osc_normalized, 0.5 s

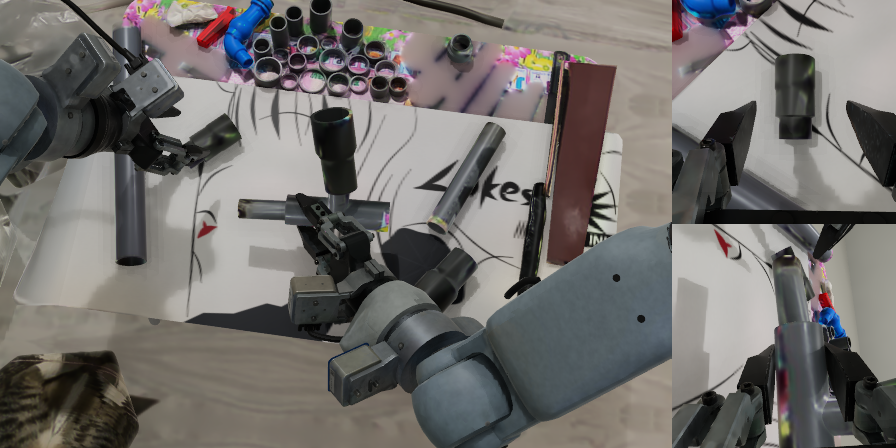R 524 -3 73, 85 33 -42, 48 -16 86, 33. L 643 99 74, 22 -51 -83, -92 -39 0, 58. Camera 171 41 1043, 32 -7 -94, -22 -97 0

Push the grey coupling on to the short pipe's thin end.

[-0.042, 0.000, 0.026, -0.002, -0.004, -0.066, 1.00, -0.002, -0.012, -0.021, -0.002, 0.000, -0.003, -0.14]
